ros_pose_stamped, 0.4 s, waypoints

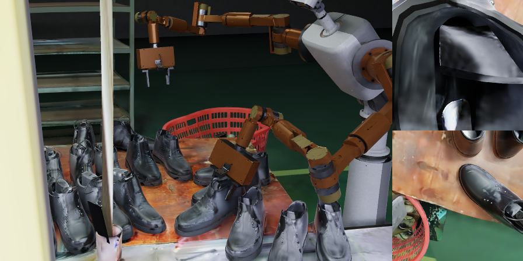R 575 -448 312, -3 17 -99, 98 21 1, 84. L 502 247 114, 38 -5 -92, 46 -85 24, 68. Camera 955 1687 847, -24 -91 -33, -97 25 0
right_pose: {position: {x: 0.5747, y: -0.4483, z: 0.3119}, orientation: {x: -0.624, y: -0.776, z: -0.057, w: 0.065}}
right_gripper: {position: 0.0840}
left_pose: {position: {x: 0.5022, y: 0.2469, z: 0.1144}, orientation: {x: 0.946, y: 0.258, z: 0.181, w: 0.077}}
left_gripper: {position: 0.0683}

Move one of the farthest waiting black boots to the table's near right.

left_pose: {position: {x: 0.5044, y: 0.2434, z: 0.2035}, orientation: {x: 0.945, y: 0.259, z: 0.182, w: 0.080}}
left_gripper: {position: 0.0251}
